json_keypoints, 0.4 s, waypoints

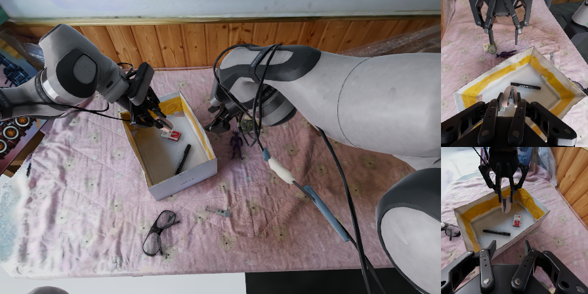R 569 7 175, 10 62 -78, 99 -16 0, 67. L 572 162 164, -9 -53 -85, -99 16 0, 35. Camera 110 -26 845, 48 0 -88, 0 -100 0
{"right": {"points": [557.1, -67.4, 267.7, 526.1, 14.1, 174.6, 611.7, 0.6, 174.5]}, "left": {"points": [582.8, 225.5, 265.1, 545.1, 166.8, 163.6, 599.5, 157.9, 163.5]}}

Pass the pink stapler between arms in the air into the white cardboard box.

{"right": {"points": [595.5, -104.7, 247.3, 555.7, -40.3, 144.6, 642.0, -45.1, 144.5]}, "left": {"points": [565.3, 217.0, 218.4, 552.2, 183.1, 103.6, 572.5, 181.6, 103.5]}}
